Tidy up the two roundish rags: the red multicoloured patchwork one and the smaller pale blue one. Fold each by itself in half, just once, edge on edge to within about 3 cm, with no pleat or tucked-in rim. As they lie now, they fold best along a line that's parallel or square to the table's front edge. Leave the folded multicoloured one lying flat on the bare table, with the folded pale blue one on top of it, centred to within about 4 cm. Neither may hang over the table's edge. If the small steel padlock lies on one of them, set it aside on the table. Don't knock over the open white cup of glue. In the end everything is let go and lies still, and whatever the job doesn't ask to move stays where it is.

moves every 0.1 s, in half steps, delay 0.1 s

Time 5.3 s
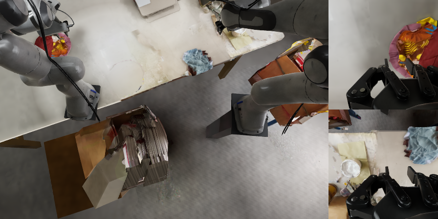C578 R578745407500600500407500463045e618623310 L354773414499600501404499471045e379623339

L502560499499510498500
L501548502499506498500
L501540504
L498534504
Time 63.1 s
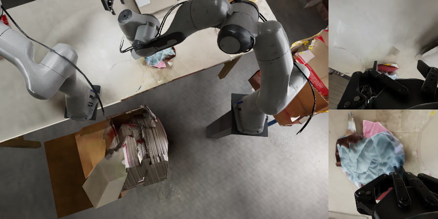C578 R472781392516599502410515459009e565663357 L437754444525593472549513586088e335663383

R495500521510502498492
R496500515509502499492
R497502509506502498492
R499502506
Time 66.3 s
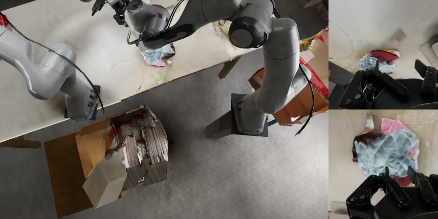C578 R482773401511599504409512461046e574654358 L454759428540590482526508596080e333662379

R602500514495502511500 L547538448509458499500
R600498514494502512500 L549540451507458500500
R597498513496502512500 L552540452508460502500
R587514513496502512500 L556540454508460502500
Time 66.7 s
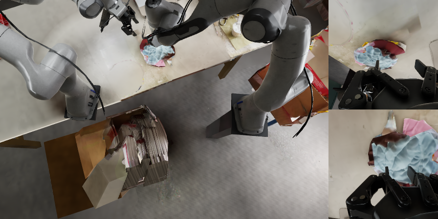C578 R494775405507600502408507461046e582648359 L462763420547588490510506599080e337657378

R577530510497502509500 L557538456511458502500
R564538504496500508500 L551534462511460502500
R542554500497500507500 L551530465514458503500
R523566498 L551520472518458502500e796390404
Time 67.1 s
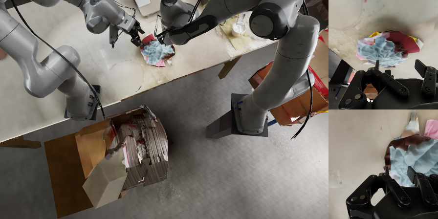C578 R508780409502600500408502461046e589645360 L473770407551586497490509599080e360645381

R509572499 L554508480520456501500e771414390
R500556500 L559506486522456497500e740444397
R495538503 L559504491523458494500e703470413
R493520507 L554506494523464494500e667492433
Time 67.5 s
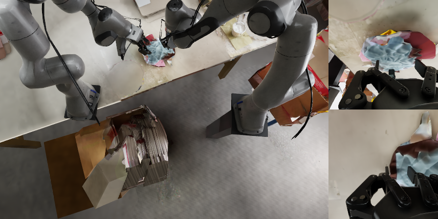C578 R511788407500600498408499462046e589647363 L480777400550586505476509597080e390637377

R494510509 L539506500521472495500e622502452
R494510509 L525512507518482497500e584512478
R494510509 L513514518512490496500
R494508509 L505518528508494497500
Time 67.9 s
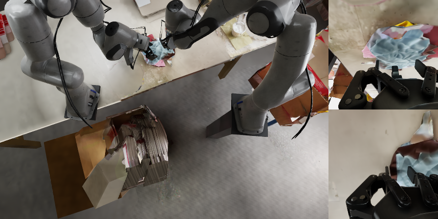C578 R511789408500600499408499461046e589647363 L486779396550585516464503593080e408636371

R495508506 L503520532506494498500
R496508505 L509520530506496498500
R498508504 L517516525507496495500
R498508504 L522514521507496495500
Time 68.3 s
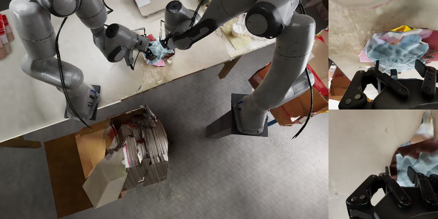C578 R510789408500600500408500461046e588647363 L485783397549585518463502593080e411639373

R498508501 L521516520505496497500
R498506501 L518510519506498498500
R500506500 L515506521506498498500
R500506500 L511502519506496498500
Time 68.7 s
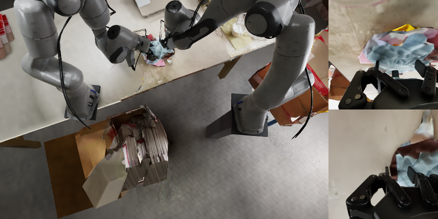C578 R510789409500600500408500461046e588648363 L487785398550585518463502593080e413641376

R500506500 L508502519506496498500
R500506500 L507500517504496499500
R500506500 L507500517
R502506499 L506500515
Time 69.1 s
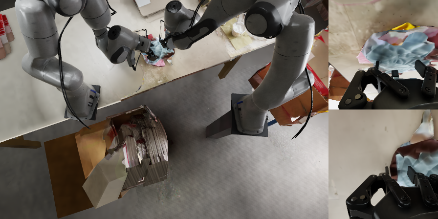C578 R510789409500600500408500461046e588648363 L488785398550585519463501593080e414642376

R502506499 L504500509
R501504497 L502500506
R501504497
R501504497
